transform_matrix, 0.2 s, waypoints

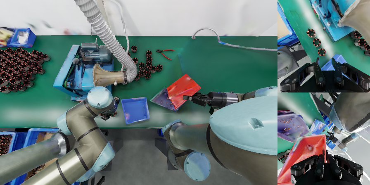R 312 -241 234, 13 98 -17, -64 21 74, 6. L 265 157 123, 4 6 -100, 87 -49 0, 50. Camera 150 6 788, 32 0 -95, 0 -100 0
right matrix: -0.759 -0.637 0.134 0.312 -0.007 0.215 0.977 -0.241 -0.651 0.741 -0.167 0.234; gripper: 0.006
left matrix: 0.488 0.872 0.037 0.265 0.870 -0.489 0.059 0.157 0.069 0.003 -0.998 0.123; gripper: 0.050

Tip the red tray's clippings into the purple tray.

right matrix: -0.850 -0.513 0.122 0.328 -0.064 0.330 0.942 -0.251 -0.523 0.792 -0.313 0.246; gripper: 0.000
left matrix: 0.489 0.871 0.037 0.265 0.869 -0.491 0.058 0.157 0.068 0.004 -0.998 0.123
